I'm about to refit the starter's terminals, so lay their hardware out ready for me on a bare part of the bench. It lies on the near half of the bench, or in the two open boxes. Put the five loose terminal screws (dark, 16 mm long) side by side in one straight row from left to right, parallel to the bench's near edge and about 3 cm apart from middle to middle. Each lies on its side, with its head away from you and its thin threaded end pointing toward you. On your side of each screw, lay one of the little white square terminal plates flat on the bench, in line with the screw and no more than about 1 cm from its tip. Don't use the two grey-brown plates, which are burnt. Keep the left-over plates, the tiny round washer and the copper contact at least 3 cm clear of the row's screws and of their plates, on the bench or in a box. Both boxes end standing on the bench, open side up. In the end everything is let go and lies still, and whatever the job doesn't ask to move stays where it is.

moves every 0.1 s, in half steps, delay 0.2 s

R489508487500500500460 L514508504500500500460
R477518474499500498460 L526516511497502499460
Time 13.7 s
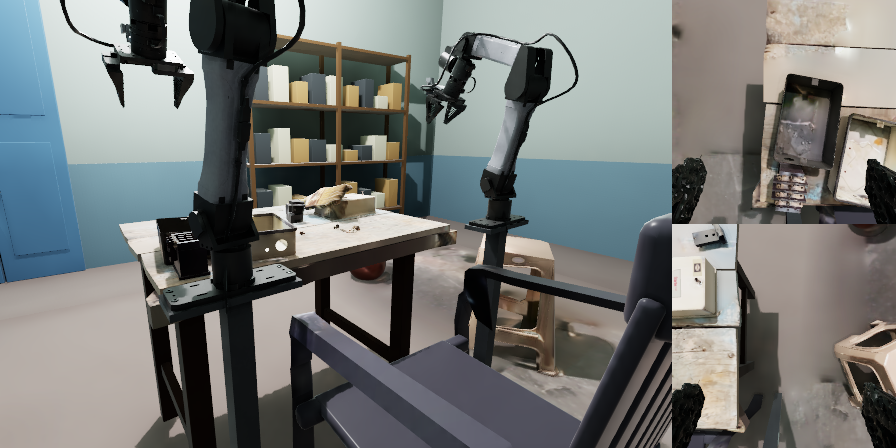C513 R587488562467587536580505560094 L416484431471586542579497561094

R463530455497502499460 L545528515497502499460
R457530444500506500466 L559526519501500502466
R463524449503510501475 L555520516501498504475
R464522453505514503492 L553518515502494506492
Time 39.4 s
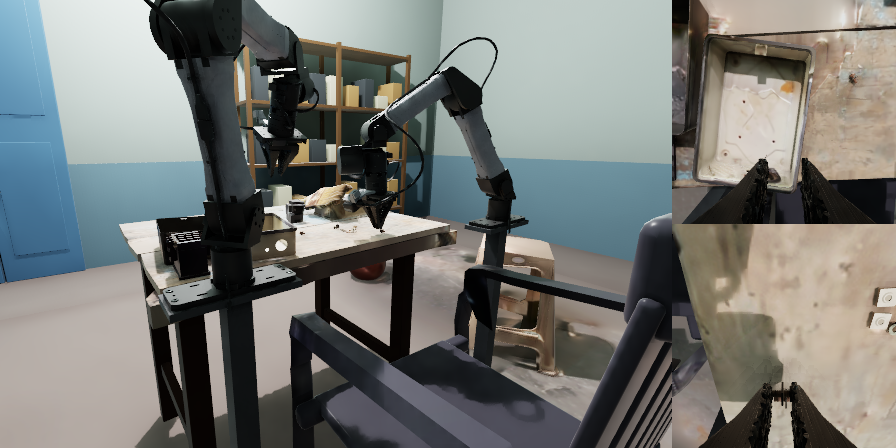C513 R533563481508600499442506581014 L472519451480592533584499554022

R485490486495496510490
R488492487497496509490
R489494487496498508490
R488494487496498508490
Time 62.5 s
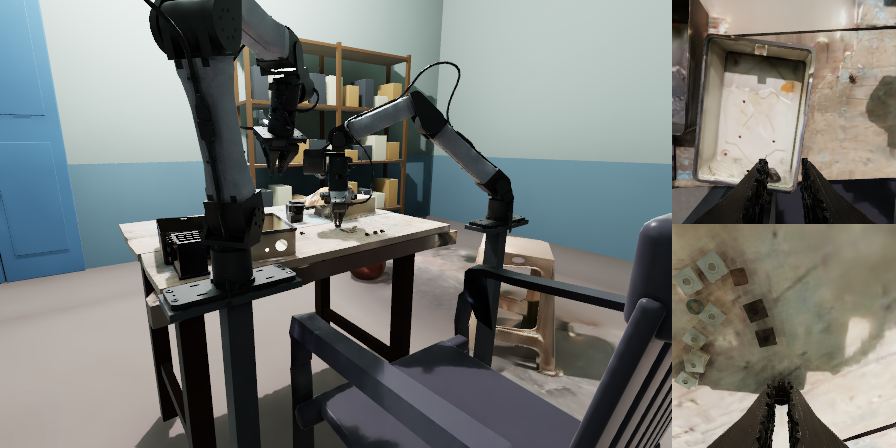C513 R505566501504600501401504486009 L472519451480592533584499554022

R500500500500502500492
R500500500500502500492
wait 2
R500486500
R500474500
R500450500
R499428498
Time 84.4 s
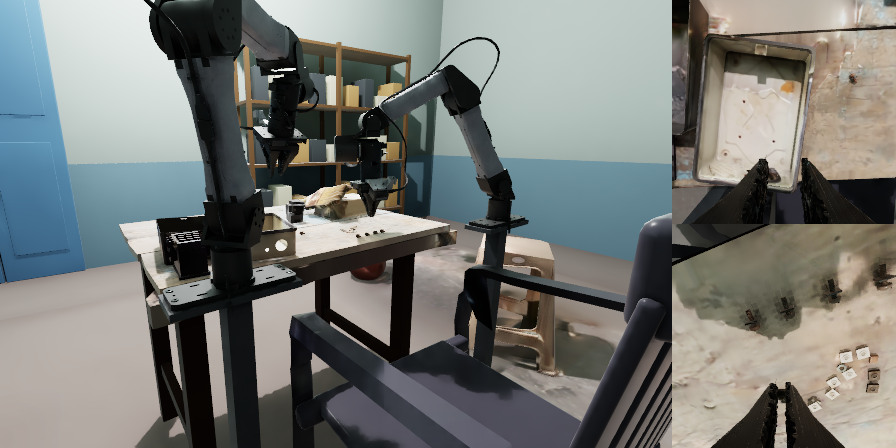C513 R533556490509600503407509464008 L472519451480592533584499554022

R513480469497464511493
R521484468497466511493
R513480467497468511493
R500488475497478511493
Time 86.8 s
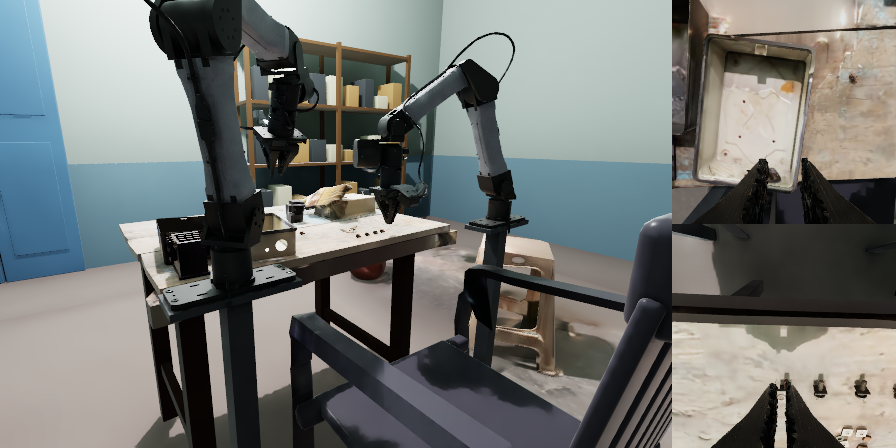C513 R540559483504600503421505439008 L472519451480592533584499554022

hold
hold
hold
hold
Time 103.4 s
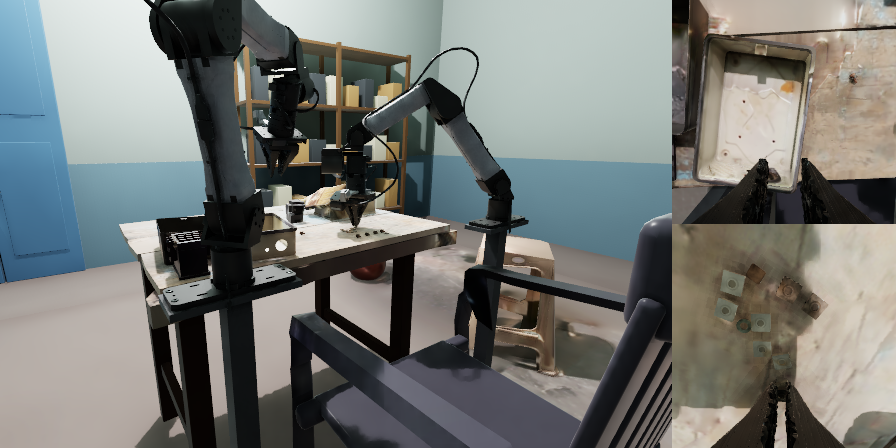C513 R518565500504600498417504555008 L472519451480592533584499554022

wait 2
R500488500
R500474500
R502448499
R502424499
R507418489500484500493
R515426481499472498493
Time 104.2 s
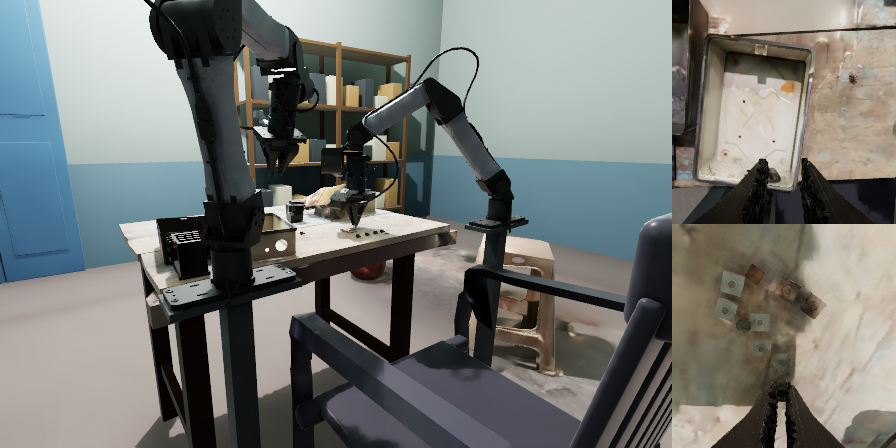C513 R518564500503600498417504555008 L472519451480592533584499554022

R529452472501458496493
R533472466500450494493
R535484458500444494493
R541490456502440493493
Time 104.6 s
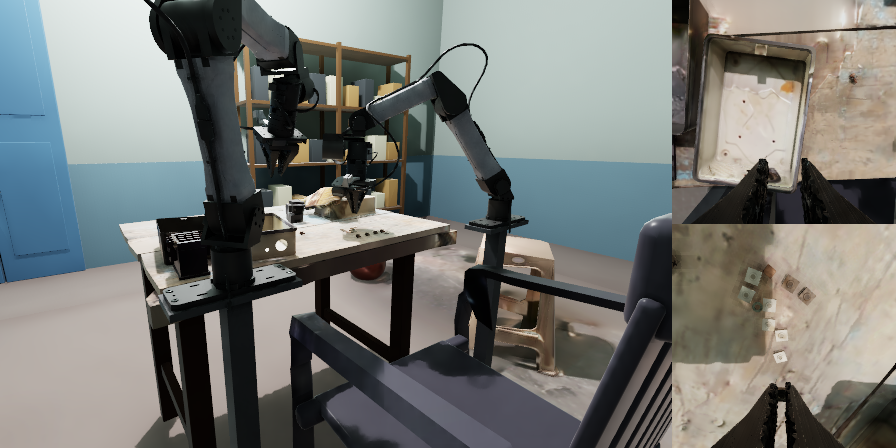C513 R518555499501600499410501544008 L472519451480592533584499554022

R539494458502440493493
R537494459501440496493
R532492461501440497493
R527492460500440500493
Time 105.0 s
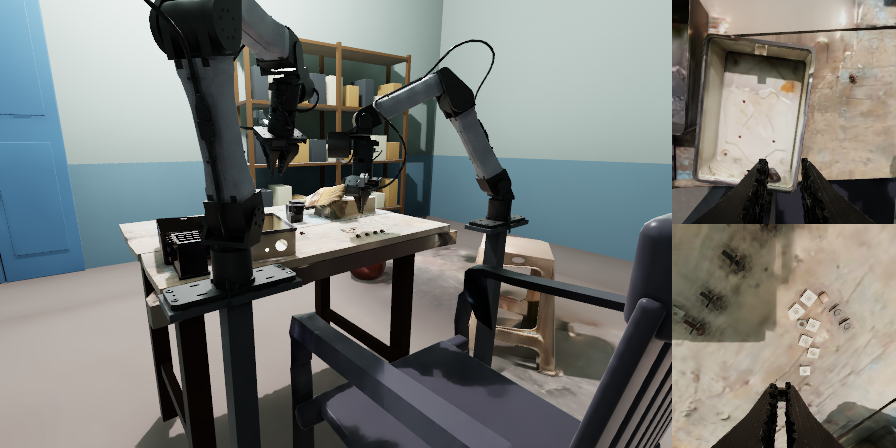C513 R523554493504600500402504519008 L472519451480592533584499554022

R521492460500440500493
R521494460501440502493
R521494460501440502493
R523494459501440502493
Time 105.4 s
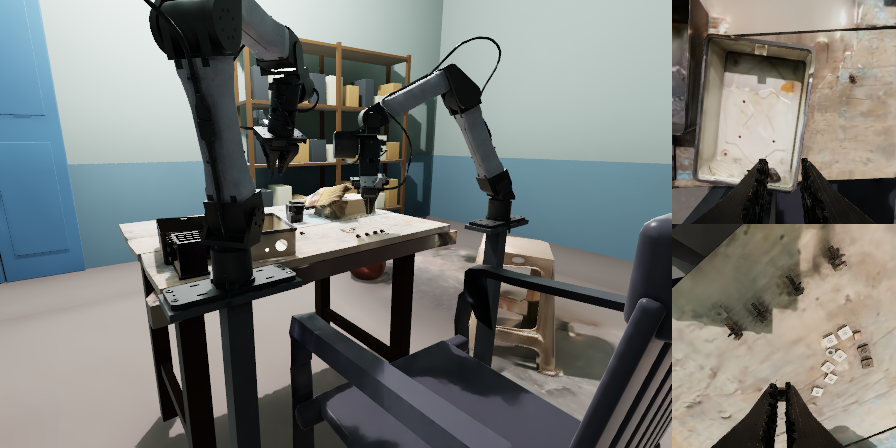C513 R527554489505600501400505495007 L472519451480592533584499554022

R521492460499440503493
R521494460499440503493
R523498461500440500493
R521500462500444500493
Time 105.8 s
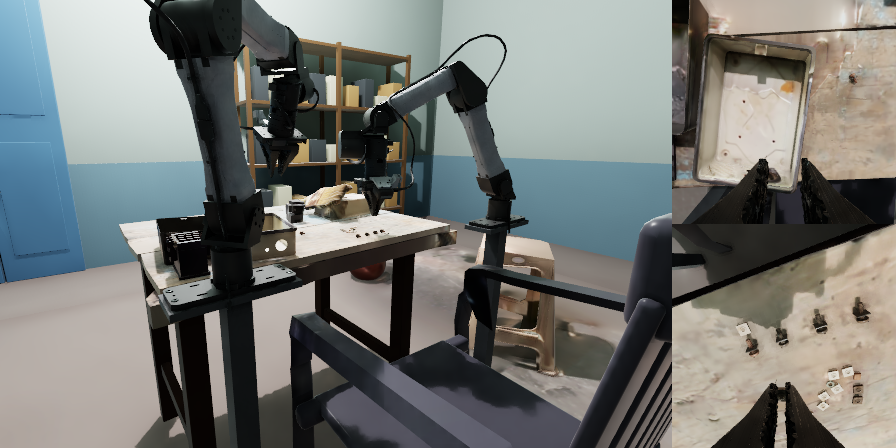C513 R531554484504600502405504468008 L472519451480592533584499554022

R516500470500456500493
R510506480498470501493
R507508487499482503493
R505512488498488501493
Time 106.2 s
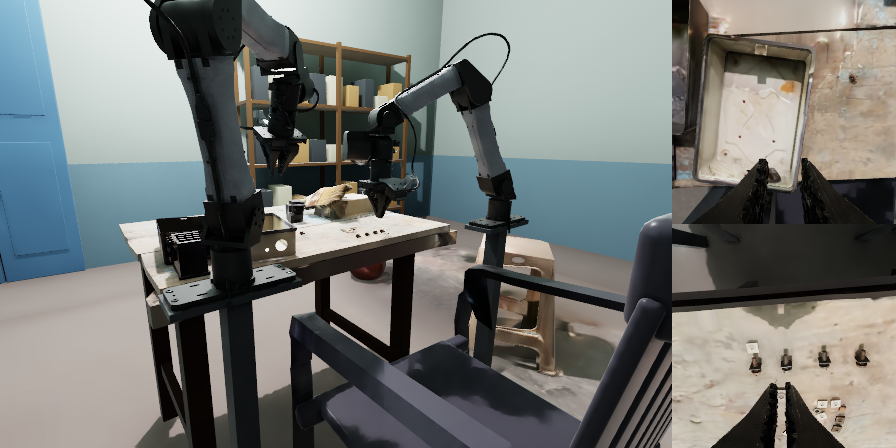C513 R533554480504600503415505447007 L472519451480592533584499554022

R503514489498490501493
R500514487499490503493
R504518486498490501493
R506514486499492498493
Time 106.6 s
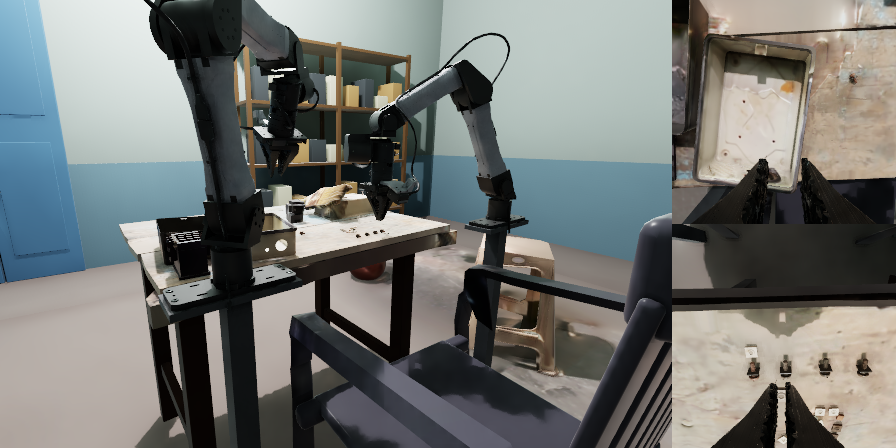C513 R533557480502600503418504443007 L472519451480592533584499554022

R504508486499492498493
R505506488499494498493
R505506490499494498493
R505506490499494498493
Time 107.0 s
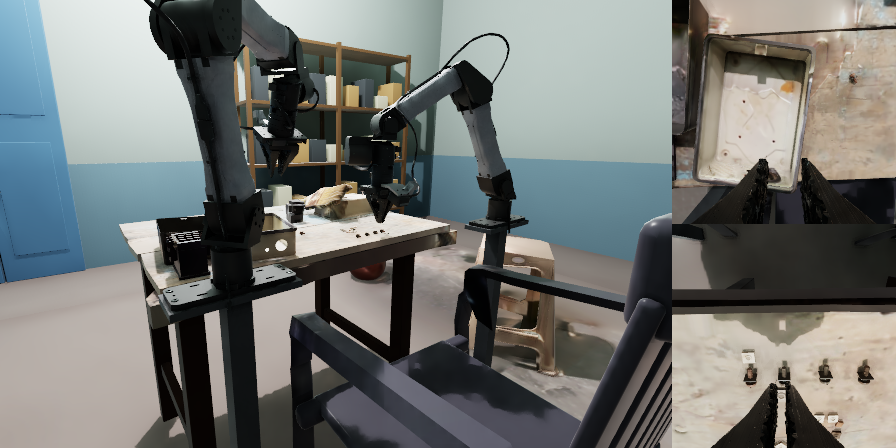C513 R533558480502600503418503442007 L472519451480592533584499554022

R507506489499494496493
R506506492
R506506494
R505506496
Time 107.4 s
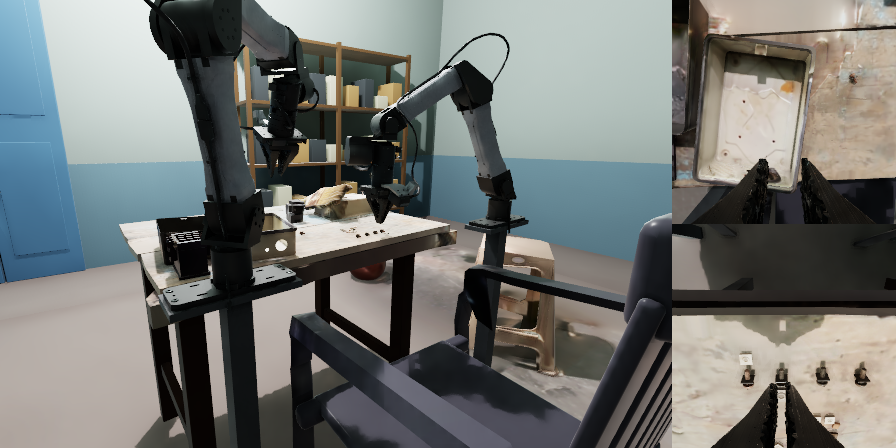C513 R533558479501600503419503441007 L472519451480592533584499554022

R505506496
R506504498
R504504499
R504504499
R504504499
R504504499
R504504499
R504502499
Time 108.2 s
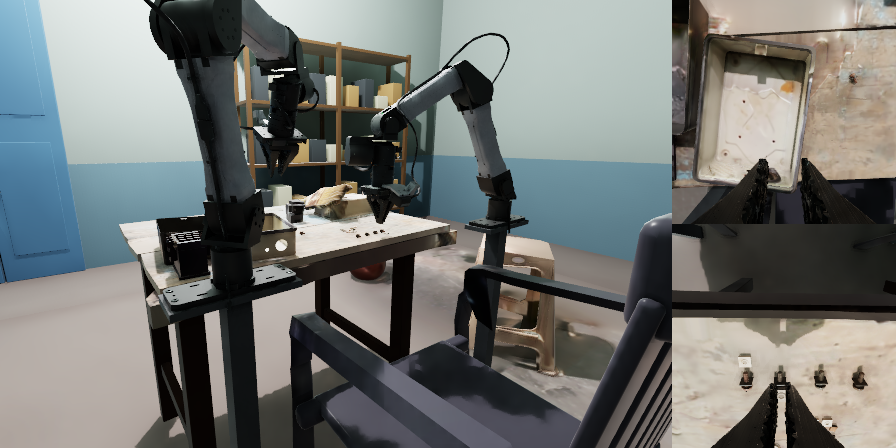C513 R533558479502600503420503440007 L472519451480592533584499554022

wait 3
R501512504
R499520504
R499522504
R497524505
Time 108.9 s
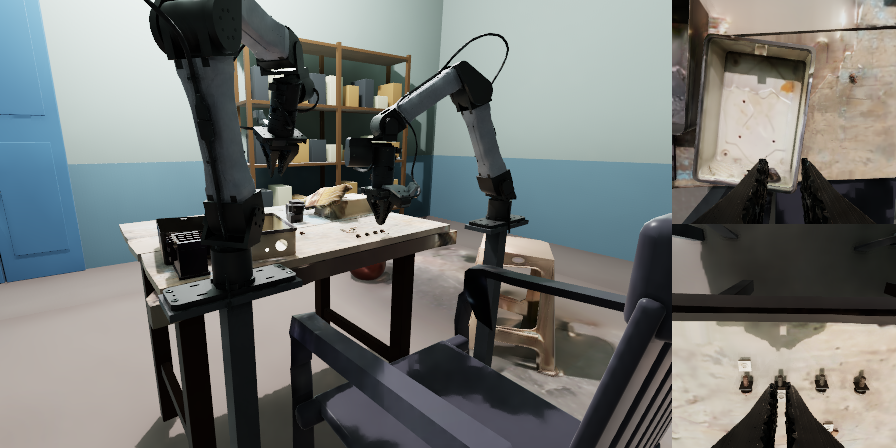C513 R534559478503600502420504440007 L472519451480592533584499554022

R493522504
R489524504
R487522504500502506493
R486522502500502506493
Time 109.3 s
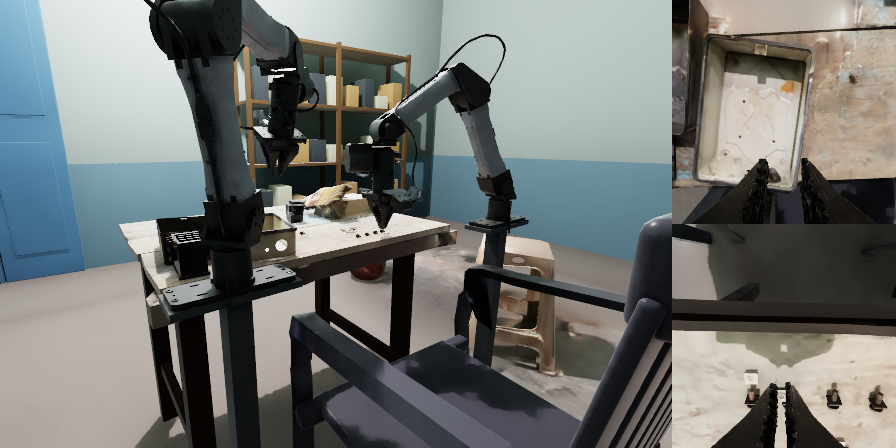C513 R535562479506600503420506440007 L472519451480592533584499554022

R486522502498502507493
R486518502498502507493
R486514502498502507493
R485508500499502509493
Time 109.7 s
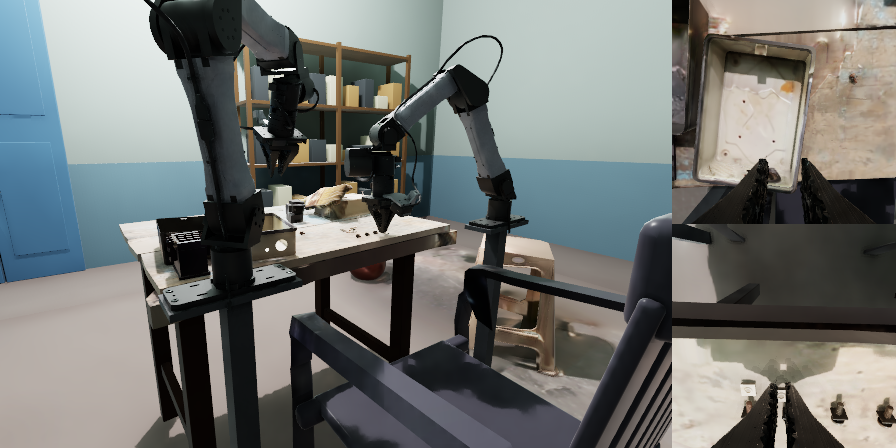C513 R535565479506600503420507440007 L472519451480592533584499554022

R486506502500502506493
R488506502500502506493
R486504502500502506493
R488504502500502506493
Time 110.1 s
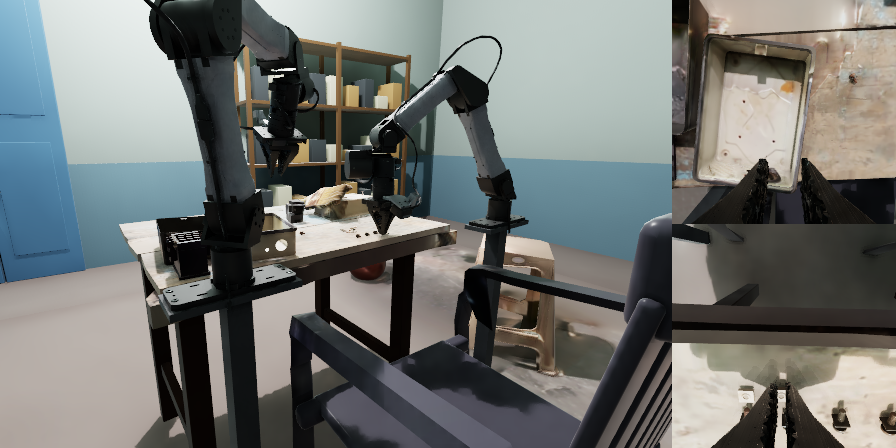C513 R535566479505600503420506440007 L472519451480592533584499554022

R492502502
R497502503
R497500505
R497498505
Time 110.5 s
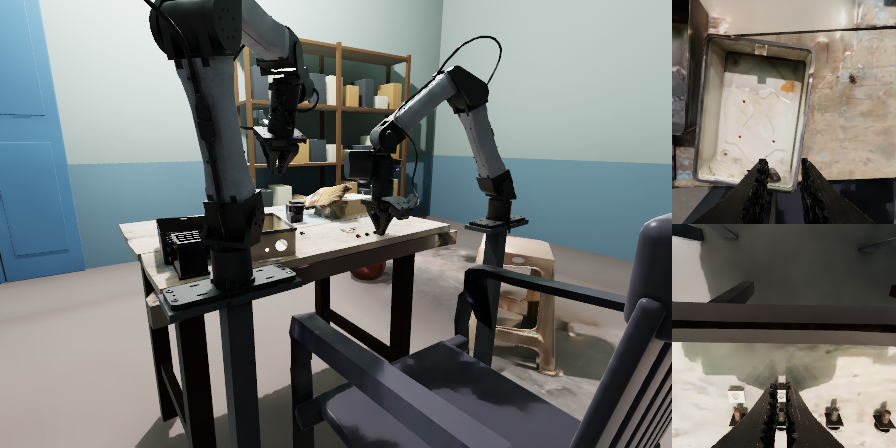C513 R534566478503600502420504440007 L472519451480592533584499554022

R499498504
R499498504
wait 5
R501496502500500500514
R500494500500500500512
R500482500500500500510
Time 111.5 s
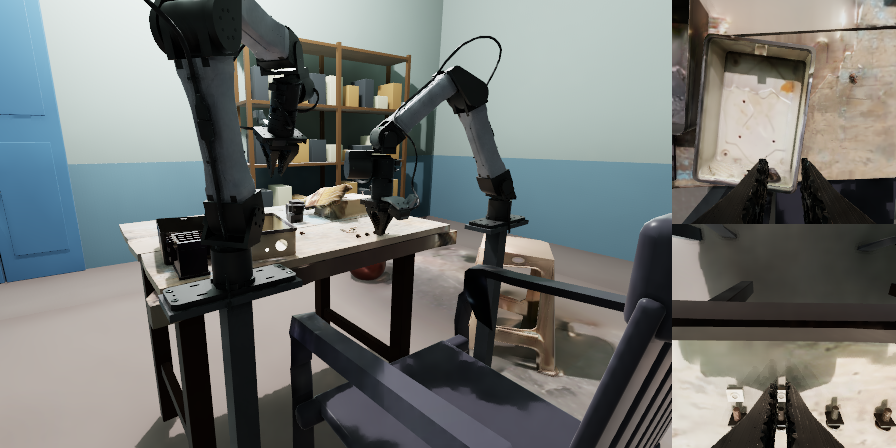C513 R534566479503600502420504440009 L472519451480592533584499554022

R500470500
R500444500
R500418500
R487414512501516502500
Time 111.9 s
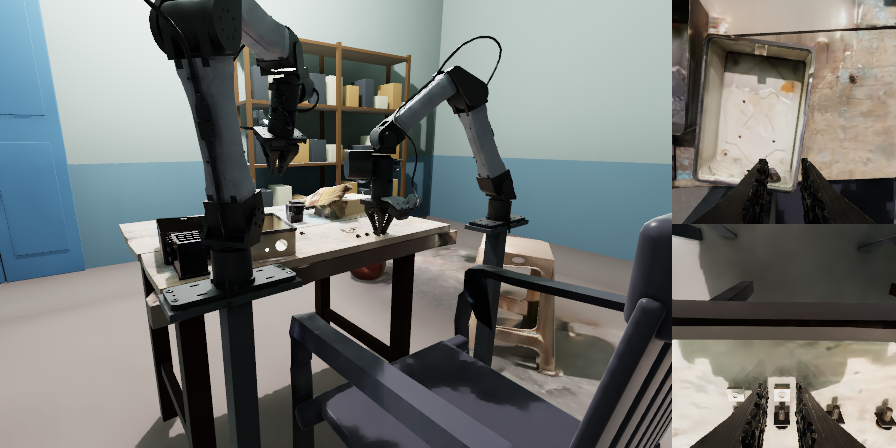C513 R534566479503600502420504440019 L472519451480592533584499554022

R481422527501530502500
R479444540500544500500
R481462546501550497500
R480472544501554497500
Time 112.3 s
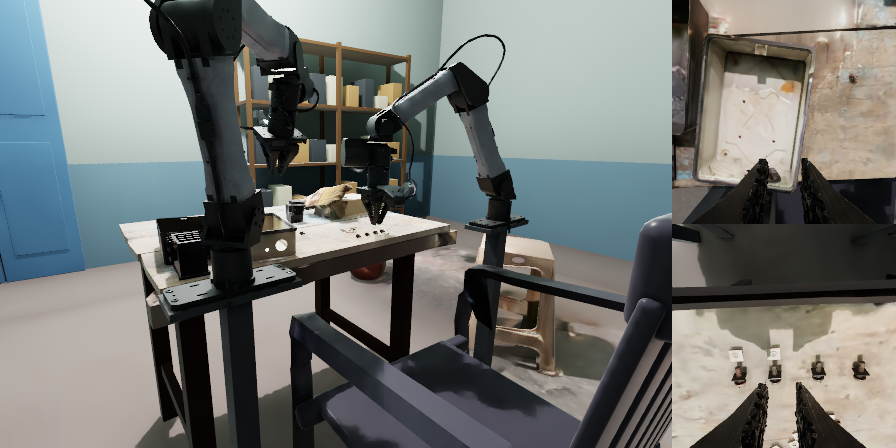C513 R530558482502600501414502450019 L472519451480592533584499554022

R478482543501554496500
R477492541500554494500
R478498543500556494500
R478496543500556494500
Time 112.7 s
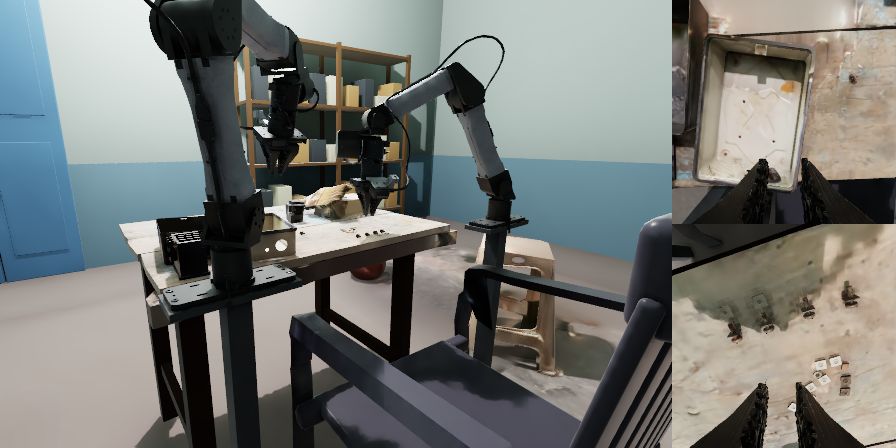C513 R525555489501600500403501474019 L472519451480592533584499554022

R477494541500556494500
R476498537501552496500
R481502533500546494500
R488506527502540493500
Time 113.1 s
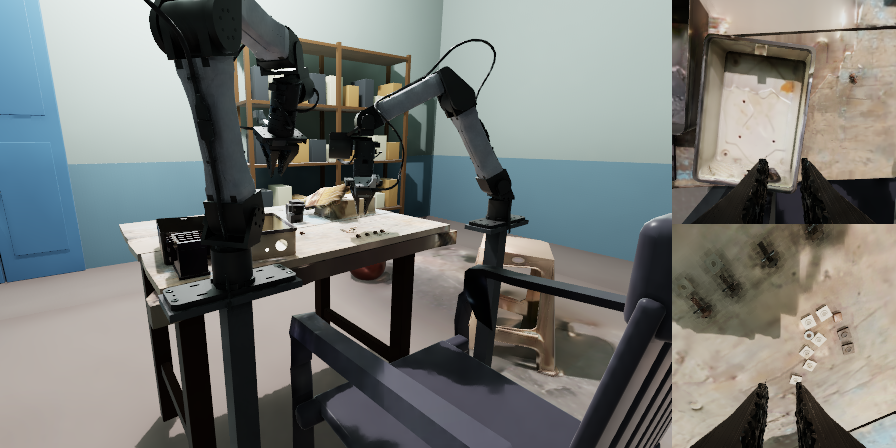C513 R521555495501600499400501498019 L472519451480592533584499554022

R493502517502528493500
R497504509501520496500
R499506504501512496500
R497512505501510497500
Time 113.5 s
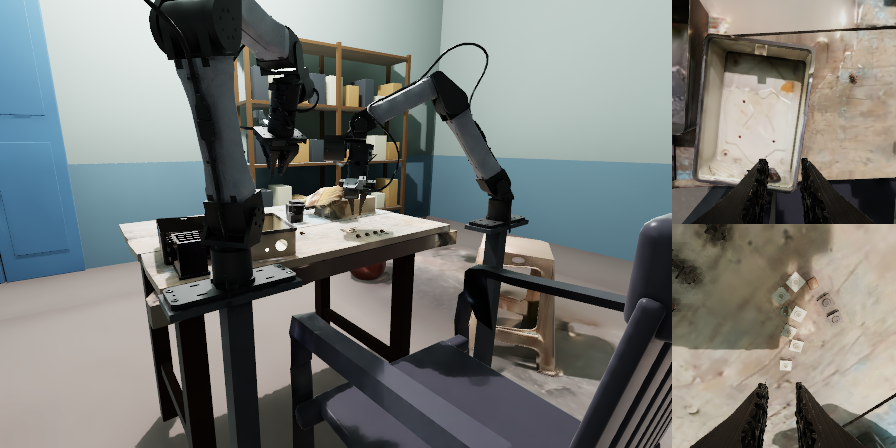C513 R519557499502600499401502516019 L472519451480592533584499554022

R495516506501510497500
R495520506501508497500
R494520506501508497500
R493516504502506499500
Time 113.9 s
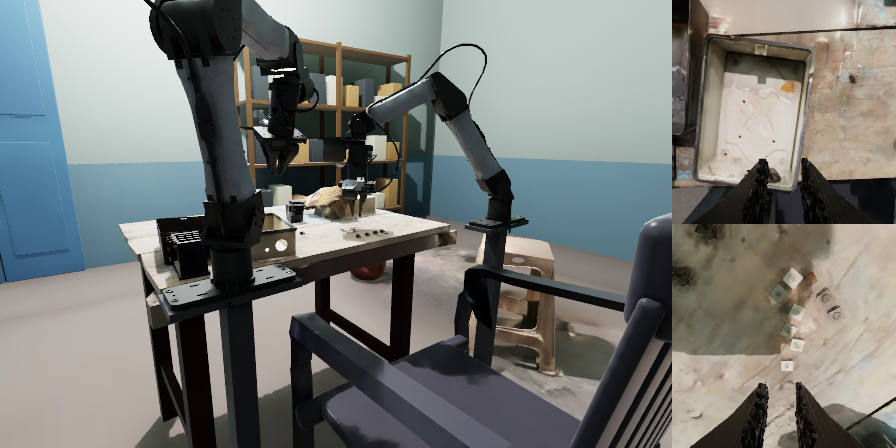C513 R519558499504600499402504521019 L472519451480592533584499554022

R490512503
R490508503
R492506502
R492506502
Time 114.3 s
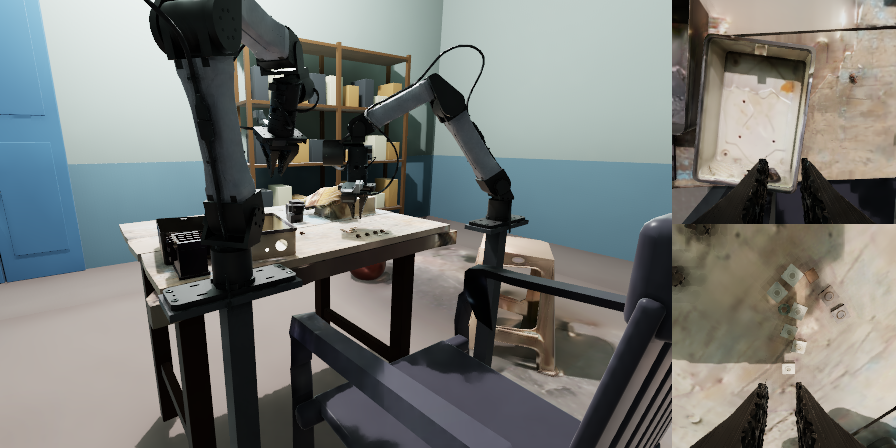C513 R519559500504600498403505522019 L472519451480592533584499554022

R492506502
R494506502
R494502500
R494498500
R496496499
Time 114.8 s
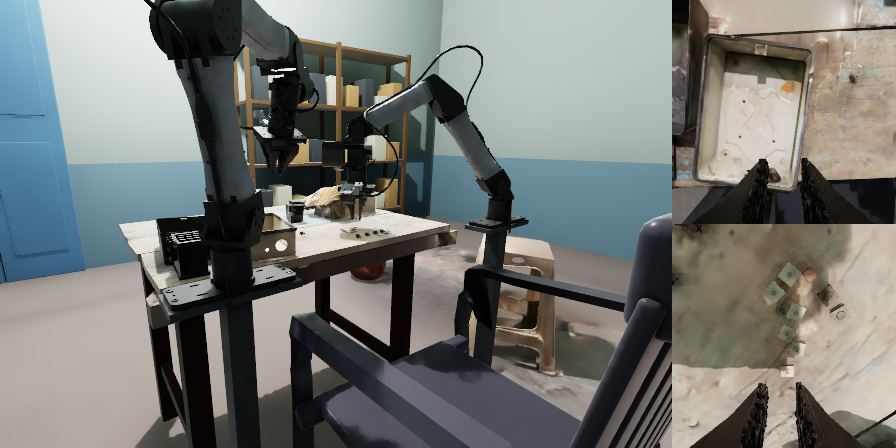C513 R519560500505600499403505523019 L472519451480592533584499554022

R496496499
R496498499
R496498499
R496498499
R496496499
R497496499
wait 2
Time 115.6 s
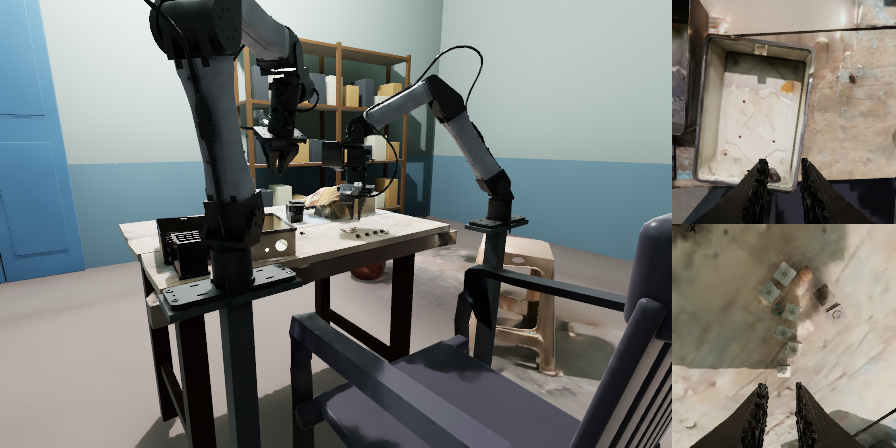C513 R518560500504600499403504523019 L472519451480592533584499554022

hold
R500508500500496500500
R500516500500492500500
R500518500500492500500
R504524501499490498500
R508526499499490498500
